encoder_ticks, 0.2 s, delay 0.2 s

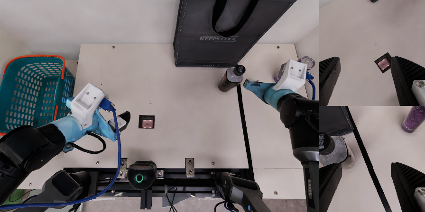R joints -14 72 -54 -8 40 14, 331 -381 334, 57 -21 -79, -37 -93 -1, 69. L joints -38 60 -58 2 53 -3, 241 112 387, 51 -37 -78, -59 -81 0, 70. Camera 112 -27 863, 27 1 -96, 0 -100 -1
1892,2867,1435,1962,2502,2204,69,1618,2734,1391,2072,2652,2019,70

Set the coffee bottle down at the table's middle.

1962,2845,1435,2009,2474,2120,70,1618,2734,1391,2072,2652,2019,71
